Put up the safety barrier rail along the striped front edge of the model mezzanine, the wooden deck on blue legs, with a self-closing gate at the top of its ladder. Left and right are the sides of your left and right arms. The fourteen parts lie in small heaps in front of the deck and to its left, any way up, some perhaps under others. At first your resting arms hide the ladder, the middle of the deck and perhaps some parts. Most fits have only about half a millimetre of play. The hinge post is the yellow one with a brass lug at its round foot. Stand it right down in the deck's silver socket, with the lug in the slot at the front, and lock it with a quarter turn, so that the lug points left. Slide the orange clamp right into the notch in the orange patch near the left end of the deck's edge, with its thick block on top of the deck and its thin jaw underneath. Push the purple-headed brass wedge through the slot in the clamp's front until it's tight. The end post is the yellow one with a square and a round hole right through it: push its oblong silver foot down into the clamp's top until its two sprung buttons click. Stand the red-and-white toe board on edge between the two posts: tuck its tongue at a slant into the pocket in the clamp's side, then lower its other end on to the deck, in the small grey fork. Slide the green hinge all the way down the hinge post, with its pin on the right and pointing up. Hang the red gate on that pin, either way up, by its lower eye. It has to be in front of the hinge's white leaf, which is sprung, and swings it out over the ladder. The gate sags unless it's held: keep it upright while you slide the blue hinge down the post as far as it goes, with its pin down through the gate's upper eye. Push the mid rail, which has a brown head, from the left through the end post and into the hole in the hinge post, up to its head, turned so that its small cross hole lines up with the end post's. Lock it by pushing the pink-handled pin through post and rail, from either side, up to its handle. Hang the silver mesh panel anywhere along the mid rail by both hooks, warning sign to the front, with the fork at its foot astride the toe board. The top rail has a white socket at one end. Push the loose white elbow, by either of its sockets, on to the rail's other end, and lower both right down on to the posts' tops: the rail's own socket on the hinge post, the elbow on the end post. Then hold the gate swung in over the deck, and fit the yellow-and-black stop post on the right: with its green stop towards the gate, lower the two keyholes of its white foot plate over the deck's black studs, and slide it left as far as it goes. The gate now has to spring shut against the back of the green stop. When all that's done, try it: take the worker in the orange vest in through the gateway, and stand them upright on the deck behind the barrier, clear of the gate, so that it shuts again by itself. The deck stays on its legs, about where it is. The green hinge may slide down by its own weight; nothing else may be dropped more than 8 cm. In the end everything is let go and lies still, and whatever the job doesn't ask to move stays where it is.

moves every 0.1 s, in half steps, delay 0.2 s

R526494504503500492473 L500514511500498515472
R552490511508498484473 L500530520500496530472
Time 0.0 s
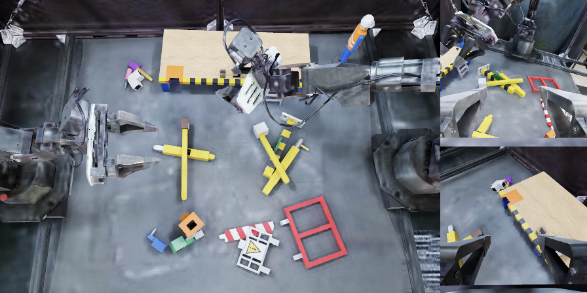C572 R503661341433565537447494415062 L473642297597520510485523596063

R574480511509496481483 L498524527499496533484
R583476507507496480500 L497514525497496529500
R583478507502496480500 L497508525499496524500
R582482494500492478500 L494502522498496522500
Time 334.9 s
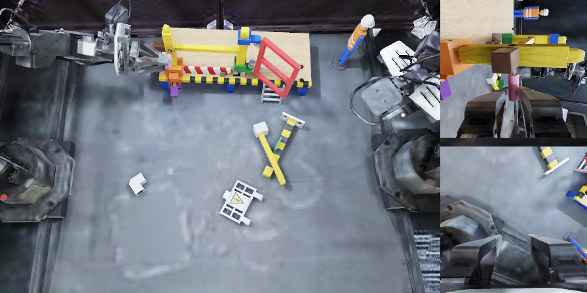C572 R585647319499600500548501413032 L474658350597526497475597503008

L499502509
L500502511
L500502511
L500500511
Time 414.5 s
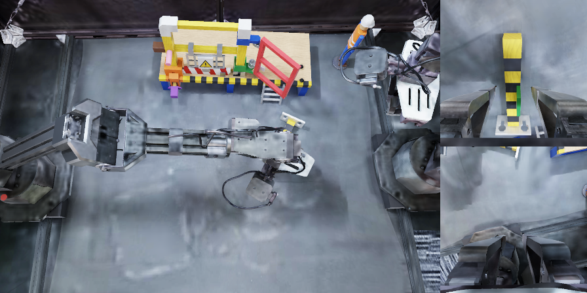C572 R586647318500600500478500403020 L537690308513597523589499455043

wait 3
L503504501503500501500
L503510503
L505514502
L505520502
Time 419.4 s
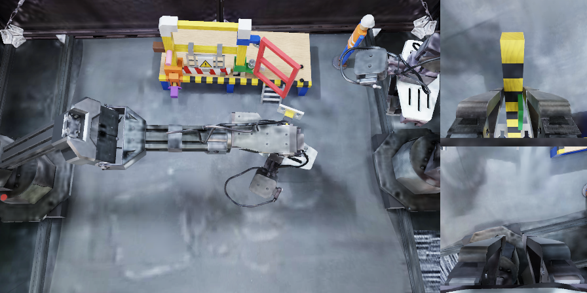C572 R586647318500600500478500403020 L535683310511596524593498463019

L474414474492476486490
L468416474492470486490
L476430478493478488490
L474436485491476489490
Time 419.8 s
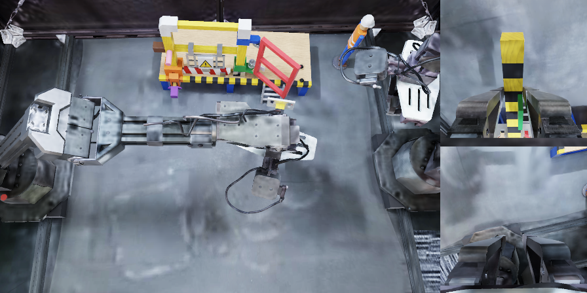C572 R586647318500600500478500403020 L531670308514596523598490481019

L468440492489470489490
L465440499486462488490
L464444508487460490490
L466454518486458493490
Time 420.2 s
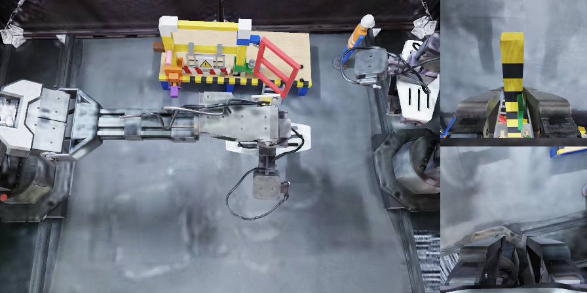C572 R586647318500600500478500403020 L525661306515597520599485501019

L467460525486458493490
L467464525484458494490
L468464522484458494490
L470466521485458495490
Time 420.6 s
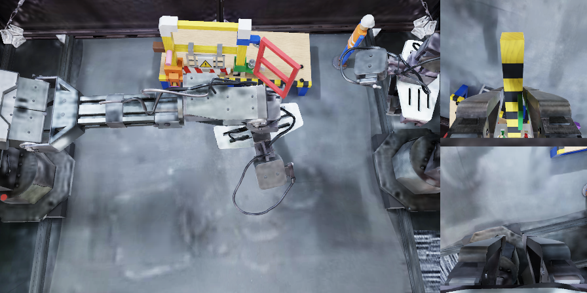C572 R586647318500600500478500403020 L519656308513598516595483528019

L470466521485458495490
L469468519485458495490
L469468519485458495490
L466468518486458497490
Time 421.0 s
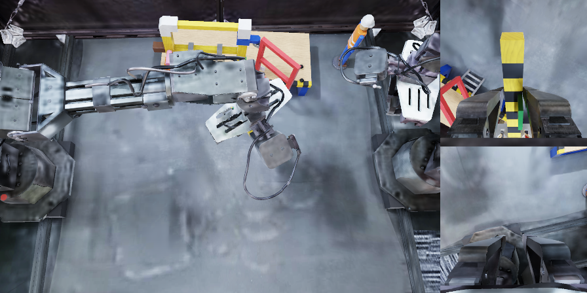C572 R586647318500600500478500403020 L514652312511599511583485553019

L468466516486460497490
L468468516484460498490
L469468515484458498490
R478490514510492498516 L468468516484458498490
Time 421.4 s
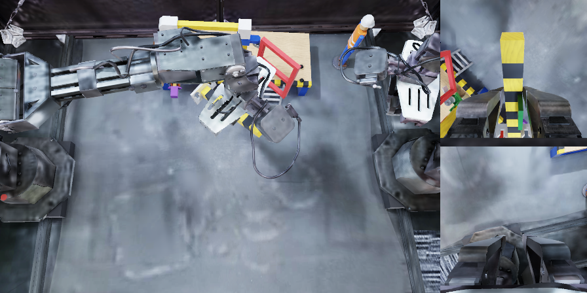C572 R586647318500600500478500403020 L508649315509599505566490574019

R456482529521484498516 L468468511487458499490
R431470533527478502510 L470470510487462499490
R421466533529476503500 L473472507488466498490
R429468527526480504500 L479476507490472498490
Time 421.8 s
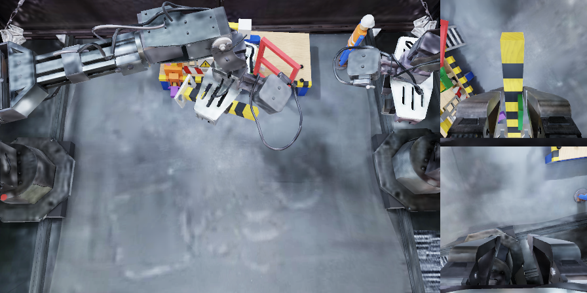C572 R582646321501600507483507402035 L503645318508600499544498590019

R427468522525482507500 L480476504490474498490
R421464518525482509500 L478478505489472500490
R420464511525482509500 L479478507489474500490
R417464504524480510500 L479478507491474499490
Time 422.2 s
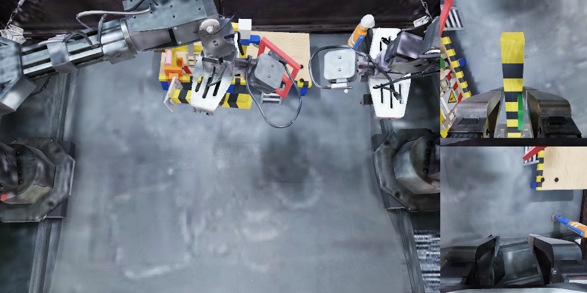C572 R570642325498598521496521402036 L499642319508599494526503597019

R416464500524480512500 L480478504491474499490
R414462497524480512500 L479476502489474500490
R415460488523480514500 L479478502489474500490
R414460481521480515500 L478478505489474500490
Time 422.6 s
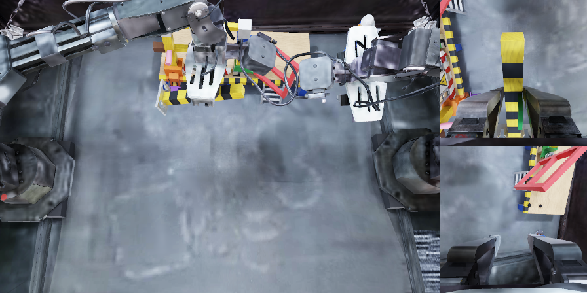C572 R556638326492594534507534406036 L495640320508599490509509599019

R414460480521480515500 L480480504489474500490
R438468487516486513500 L486484502494482500490
R441468479514486514500 L493488499497492499490
R435464473515486515500 L498492496
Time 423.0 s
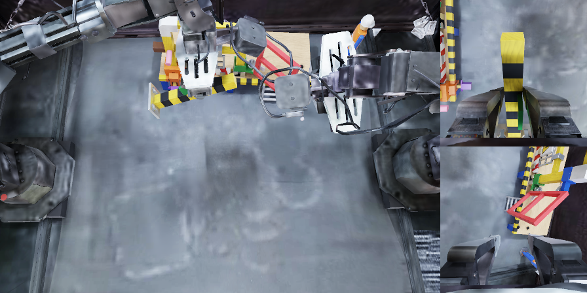C572 R543633323482589543517546413036 L491637321509599486492515599019

R422460463516482517500 L501494497
R440466471512486514500 L502494499
R443466467513486516500 L501494497
R439462463513486516500 L502494499
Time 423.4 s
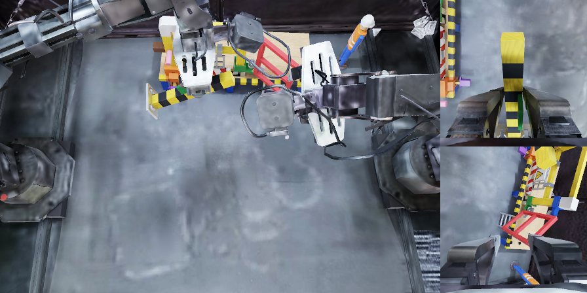C572 R532630318474584548522554419036 L491637321509599486490515598019

R430458451514482518500 L500496500
R449464461511486515500
R450464458510486518500
R445462451510486520500
